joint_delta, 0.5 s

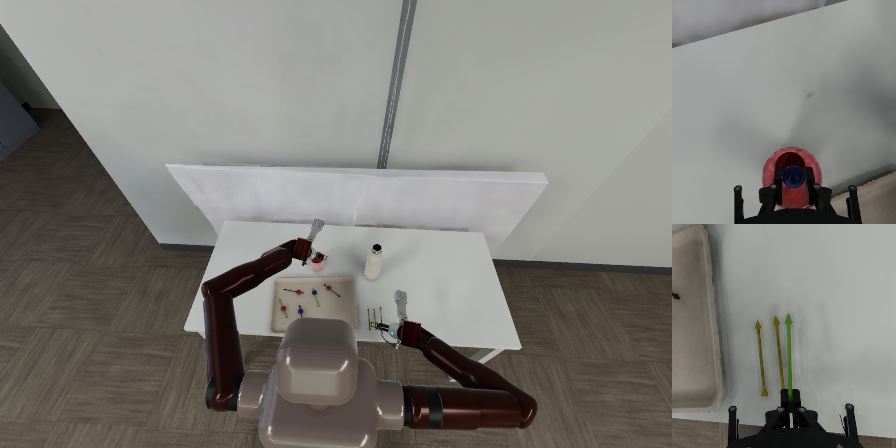R joints 19 74 -48 -128 117 21 -46, 331 -202 38, 41 26 -87, -2 -96 -29, 3. L joints -88 25 99 -70 -124 38 40, 613 94 104, 48 -13 -87, -27 -96 0, 23. Camera -118 -35 1232, 63 4 -77, 7 -100 1

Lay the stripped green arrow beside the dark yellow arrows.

R495497491522480511516497 L515495505510512486491486
